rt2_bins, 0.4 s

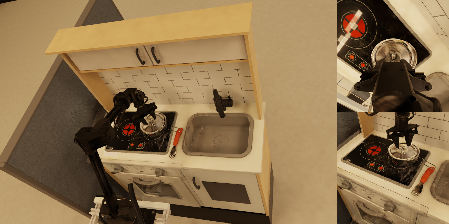R 373 9 67, 1 0 -100, 68 -73 1, 30. Camera -214 -495 931, 54 38 -75, 20 -93 -32

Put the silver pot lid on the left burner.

0 129 127 120 130 126 129 120
